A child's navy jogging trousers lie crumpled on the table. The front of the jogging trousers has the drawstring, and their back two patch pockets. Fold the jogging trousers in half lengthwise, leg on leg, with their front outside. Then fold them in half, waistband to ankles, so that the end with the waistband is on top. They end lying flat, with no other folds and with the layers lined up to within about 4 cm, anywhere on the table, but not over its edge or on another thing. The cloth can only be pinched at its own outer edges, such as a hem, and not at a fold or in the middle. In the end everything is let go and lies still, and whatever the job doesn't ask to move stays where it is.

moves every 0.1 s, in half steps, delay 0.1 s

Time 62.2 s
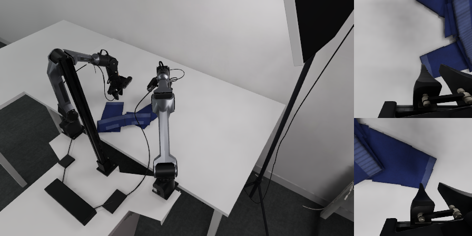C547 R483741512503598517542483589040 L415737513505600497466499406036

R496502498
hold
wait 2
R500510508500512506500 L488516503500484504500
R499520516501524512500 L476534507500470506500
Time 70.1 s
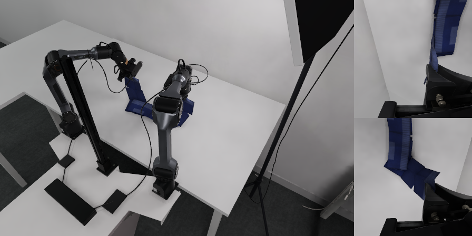C547 R508710484503594534544468584013 L437706516517592536454540421012

R530346493551492481490 L541372510531520474490
R530322495559492477490 L547346518536520468490
R520350501551494481490 L535376514529514473490
R516348503551496481490 L533374518529512471490
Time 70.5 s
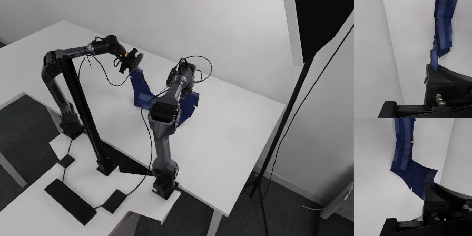C547 R512693481507585552535449578013 L444690519531583547450556434012

R521336515553496479490 L537362526530510468490
R517356517545498482490 L531382521527508473490
R521340523551498479490 L533376526529508473490
R530328535555500479490 L538372536529508471490
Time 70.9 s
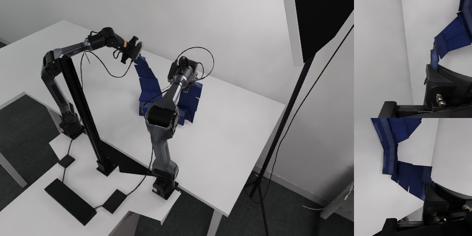C547 R515681482510576564530437571013 L449675524542572555454569444012

R523348529547500484490 L531394528523506475490
R528340535549500482490 L532384534527506473490
R534340546551500481490 L534374542531504470490
R545326558555500479490 L539354554536506464490
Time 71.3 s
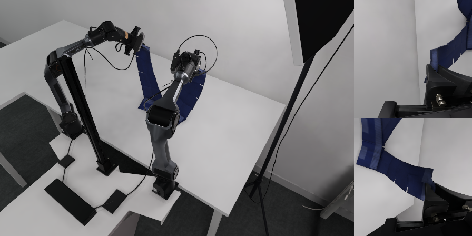C547 R519665488514564576524424560013 L456662529550561561459579454012

R532356538547500484490 L526384537527504471490
R530352537549500482490 L524382537529504471490
R532340540555500479490 L528372541532504466490
R523356529547502482490 L520390531527504471490
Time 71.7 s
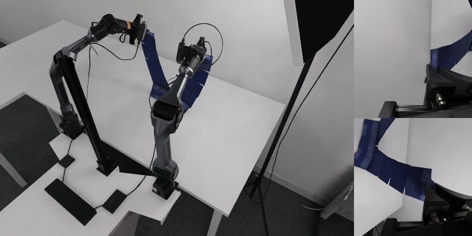C547 R526652497516550585518414547013 L462649538558546567469589467012

R521348523551502481490 L515382527530504466490
R519338521557500479490 L515370527534504464490
R514356509549502482490 L511388519527504469490
R514350507551502479490 L507384520530504466490
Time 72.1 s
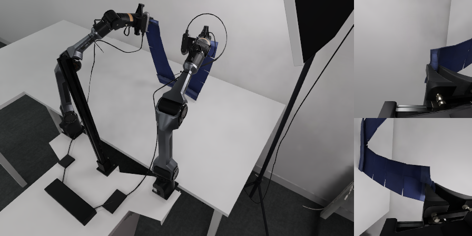C547 R530641505518535592512407534013 L466638544563531571479595478012

R514340509555502479490 L507376522534504464490
R523338519559504479490 L515374529540504458490
R527344523561506481490 L520378535542504456490
R525380517549508486490 L518412533534504462490
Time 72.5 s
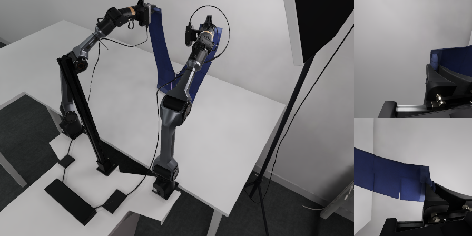C547 R534629512519516597504401516013 L471626550567511573492599493012

R520408507538508490490 L511440525527504471490
R510424498530506493490 L503454516519504477490
R502424492528504493490 L498460510515504479490
R497420486526504493490 L496462504513504481490
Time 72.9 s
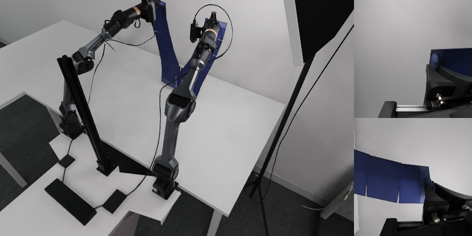C547 R540626519522505597501400504013 L476622558568493573504600506012

R495418482526504493490 L496464502511504483490
R493416480526504493490 L494464500509504486490
R495418480526504493490 L494464498509504486490
R495418480526504493490 L494462498509504486490
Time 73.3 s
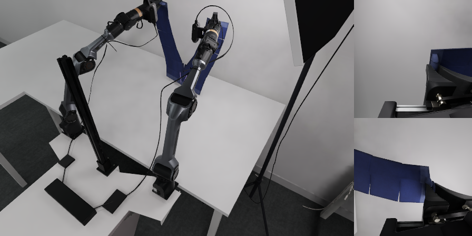C547 R542628523523503597501400503013 L478623562569488572508599509012

R493418478524504493490 L494460494509504486490
R489414473524502493490 L490458491507502488490
R484412469524502493490 L485454487507502488490
R484412467524502493490 L483450483507502488490
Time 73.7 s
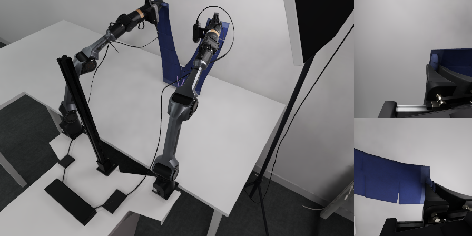C547 R543629524523502597501400502013 L480625564569486571509599510012

R482412467524502493490 L483450483507502488490
R482412467522502493490 L483452483508502490490
R484422469520502495490 L483454483506502490490
R485438473516500495490 L485460485506502492490
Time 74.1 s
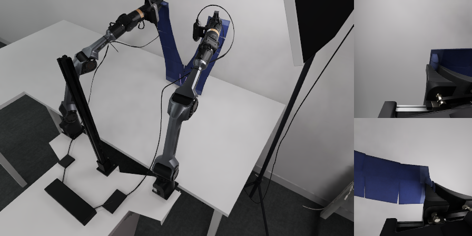C547 R543624523524497597499400497013 L479623563569484571511599511012

R491462482510502498490 L489472489504500494490
R496488494 L494486494
R500506502
R502510504 L502504502
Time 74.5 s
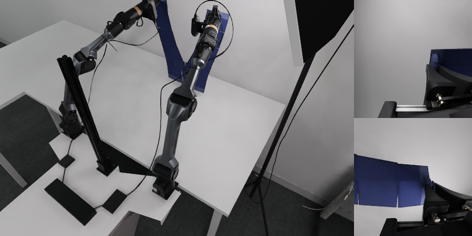C547 R541616520524490596498401490013 L477618562568480570515598513012

R504510504 L502504502
R504508502 L502504502
R502506502 L502506502
R502506502 L502506502
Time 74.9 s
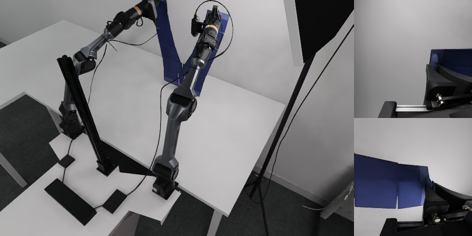C547 R541617520524490596498400491013 L477618562568480570515598514012

L502506504
L502506502
L502506502
L502506502
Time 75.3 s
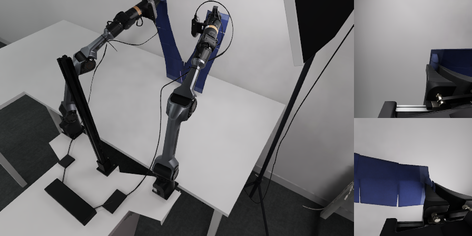C547 R542618521525491597498400491013 L477618562568480570515598514012

L502506502
L502506502
L502504502
L502504502
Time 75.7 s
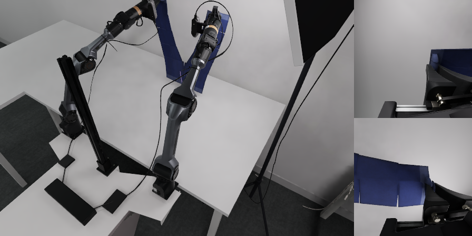C547 R542618521525491597498400491013 L477618562568480570515598514012

L502504502
hold
hold
hold
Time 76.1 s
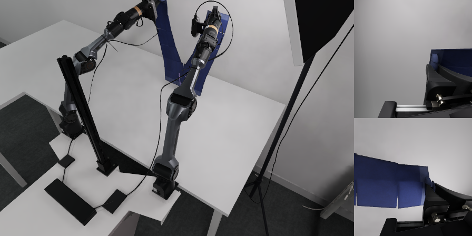C547 R542618521525491597498400491012 L477619562568480571514598513012

hold
hold
hold
hold
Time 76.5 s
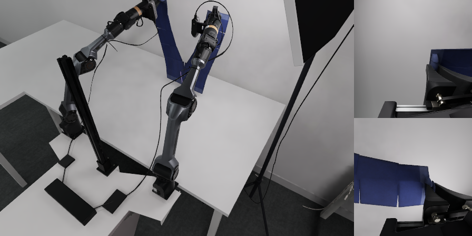C547 R542618521525491597498400491012 L477619562568480571514598514012

hold
hold
hold
hold
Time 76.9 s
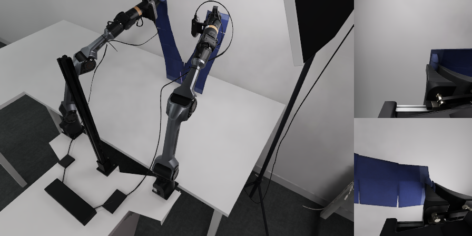C547 R542618521525491597498400491012 L477619562568480571514598514012

hold
hold
hold
hold
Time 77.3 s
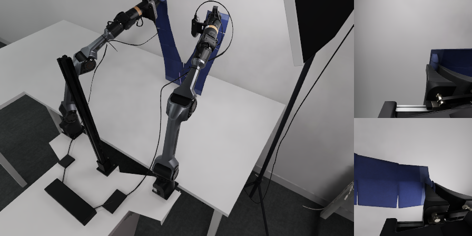C547 R542618521525491597498400491012 L477619562568480571514598514012

hold
hold
hold
hold
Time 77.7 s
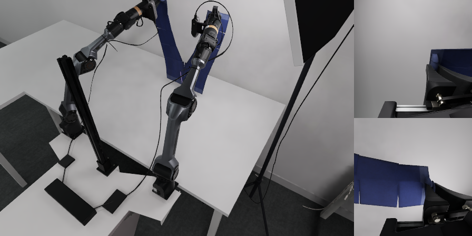C547 R542618521525491597498400491012 L477619562568480571514598514012

hold
hold
hold
hold
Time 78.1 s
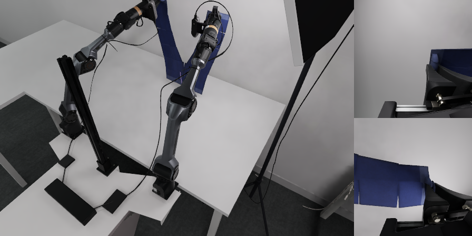C547 R542618521525491597498400491012 L477619562568480571514598514012

hold
hold
hold
hold
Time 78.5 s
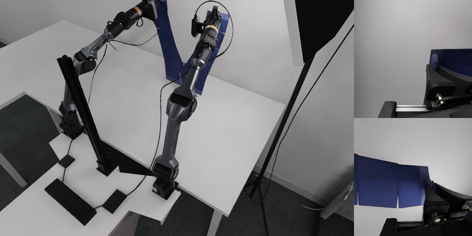C547 R542618521525491597498400491012 L477619562568480571514598514012

hold
hold
hold
hold
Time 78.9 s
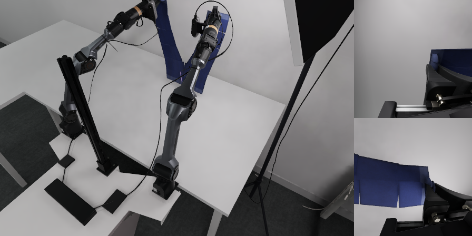C547 R542618521525491597498400491012 L477619562568480571514598514012

hold
hold
hold
hold
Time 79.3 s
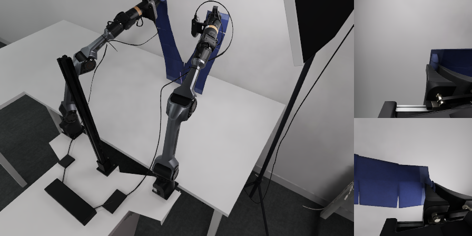C547 R542618521525491597498400491012 L477619562568480571514598514012

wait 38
R479512483492500500490 L495512480494504506490
R456526466486500503490 L490526460489506513490
R440530455482498501490 L487534447485506517490
R438536453482500501490 L487544439481504519490
R444544457482502505490 L487556437479502521490
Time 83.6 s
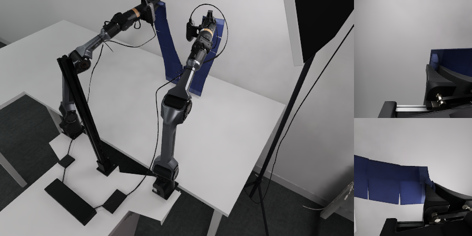C547 R534623516524500597500400500012 L476622557571488570509599508012

R450552462484504507490 L489564442477500523490
R456560468478504509490 L487570445477498525490
R458564470475504511490 L485576447477496525490
R463562472475504511490 L484572451479496523490
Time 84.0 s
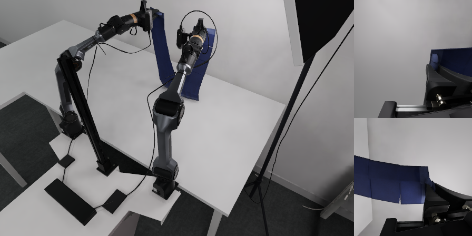C547 R526630510524510597503400509012 L475630548572503569499600497012

R456560464473504511490 L477564443481496523490
R450556456473504511490 L471556435481496523490
R446552451475504513490 L466552428481496521490
R447550445477504511490 L460548428483494521490
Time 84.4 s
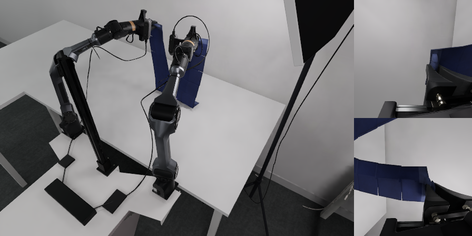C547 R518639505525524594510403522012 L472641538570519569487598486012

R449550440477506511490 L459550430483494519490
R451548438476506509490 L455550432483494519490
R459556440476506509490 L455556438483494519490
R465564442476506509490 L453564442485494519490
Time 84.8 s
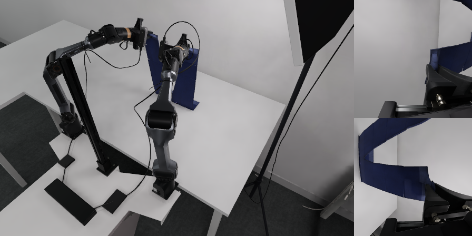C547 R507647495524538590516408534012 L466648524566534567477594475012

R469568443476506509490 L453568448485494521490
R471572445478506509490 L454572452485494519490
R473572447478506509490 L454572454487496519490
R473572447480504509490 L454574454487496517490
